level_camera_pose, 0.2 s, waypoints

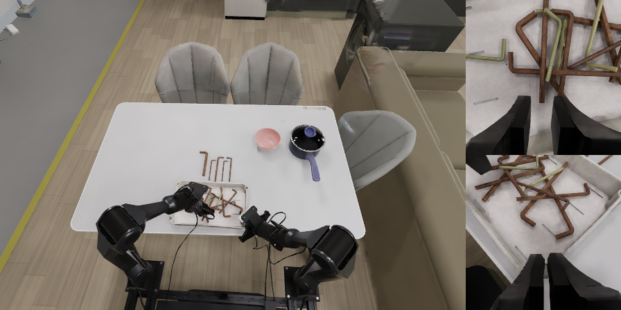R 51 992 341, -48 72 50, 72 0 70, 2. L -141 996 391, 7 98 21, 95 0 -32, 19. Camera 1045, 0 83 56, 100 0 0
R513748335452572550572500570002 L465749348507598521595500468019

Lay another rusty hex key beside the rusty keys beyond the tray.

R513748335452573549572500570003
